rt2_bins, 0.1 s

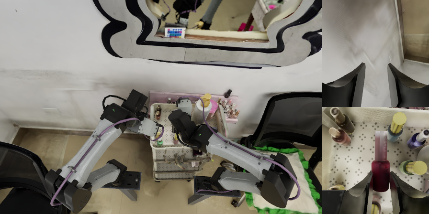R 245 -32 250, 79 16 -58, 18 -98 -3, 25. L 222 190 304, 44 -3 -90, -86 28 -43, 34. Camera -158 41 1016, 53 1 -85, 6 -100 2

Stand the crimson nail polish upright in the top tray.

0 124 123 132 127 117 128 215 131 122 130 119 138 133 156
